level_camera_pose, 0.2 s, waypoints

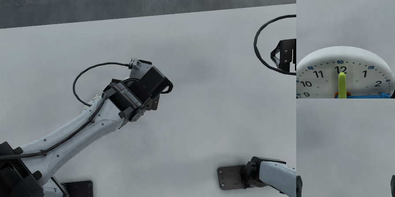R 343 500 257, -5 88 47, 99 0 10, 98. L -40 695 229, -4 87 49, 98 13 -14, 93. Camera 802, 0 96 28, 100 0 0
R586625314495588547599500510098 L490674307496587549598513486093

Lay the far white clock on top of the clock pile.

L478667303501595531596508472083
